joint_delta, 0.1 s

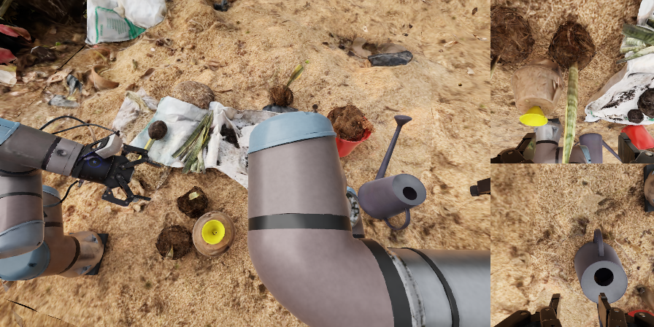R joints 1 -121 115 -88 -83 -82, 172 -728 329, 14 -7 -99, 13 99 -5, 46. L joints 25 -118 144 -159 -113 26, 195 94 273, -8 -74 -67, 99 -14 3, 88. Camera 46 -163 788, 38 2 -93, 2 -100 -1

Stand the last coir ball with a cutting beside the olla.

R657578474387472700499
